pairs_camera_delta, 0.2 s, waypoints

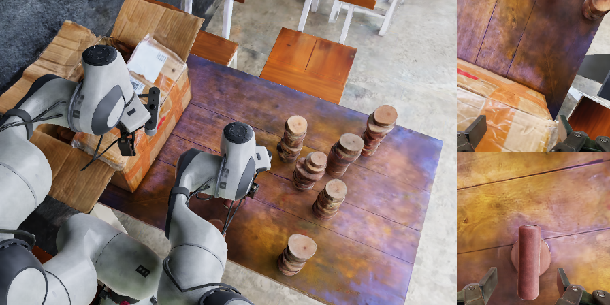R 20 113 1294, 1 46 89, 83 49 -26, 74. L -258 -34 1157, 0 48 88, -1 88 -48, 88. Camera 1269, 0 -47 -88

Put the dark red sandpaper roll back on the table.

R: position x=+1 y=-3 z=-2 rotation rx=-0.5 ry=-0.4 rz=+0.1 grip=-1 | L: position x=+0 y=+0 z=+0 rotation rx=+0.0 ry=-0.1 rz=+0.0 grip=-1
